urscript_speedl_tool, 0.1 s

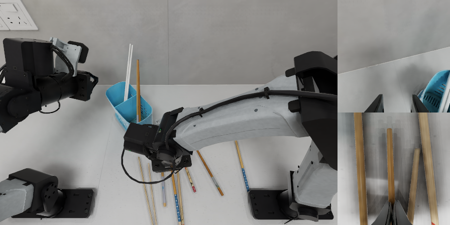R 2 557 198, 0 98 18, 99 -3 13, 4. L -226 387 379, 21 58 78, 97 1 -26, 28. Camera 572, -1 83 56, 100 1 0

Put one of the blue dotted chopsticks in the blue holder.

speedl(in_tool([0.141, -0.014, -0.263, 0.39, 0.80, -0.12]), a=5) # right
rq_move(253) # right
speedl(in_tool([0.000, 0.000, 0.000, 0.00, 0.00, 0.00]), a=5) # left
rq_move(182) # left
